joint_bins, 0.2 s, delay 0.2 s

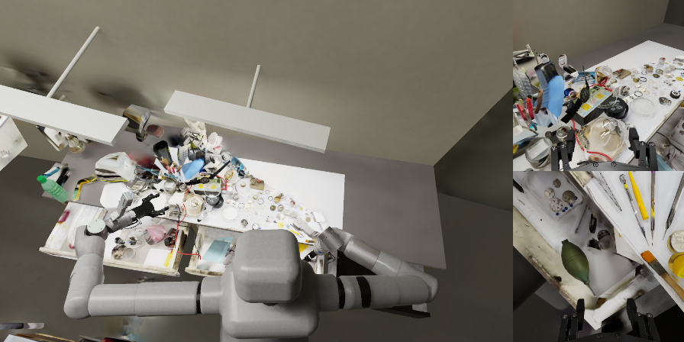R joints 7 66 -41 -133 106 68 -49, 203 -200 41, 2 16 -99, 61 -79 -12, 53. L joints -5 93 38 -74 -84 -25 -65, 406 428 204, 58 -75 -31, -79 -61 0, 68. Camera -112 37 1357, 50 -1 -87, -3 -100 0

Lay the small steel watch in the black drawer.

176 102 91 145 161 103 98 198 128 128 128 128 128 128 128 251
